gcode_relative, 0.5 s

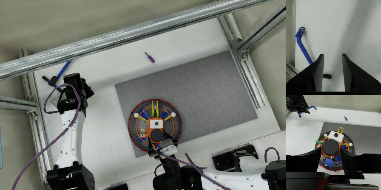R 203 18 146, 96 12 -26, 13 -99 2, 63. L 511 262 92, 48 18 -86, -82 -27 -51, 37. Camera 233 70 956, 18 -5 -98, -28 -96 0

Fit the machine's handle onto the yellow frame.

T1 G91 G1 X0.0 Y0.0 Z0.0 A0.0 B0.0 C0.0 S22.7
T2 G91 G1 X45.9 Y30.2 Z-16.6 A0.6 B-5.3 C5.9 S36.4
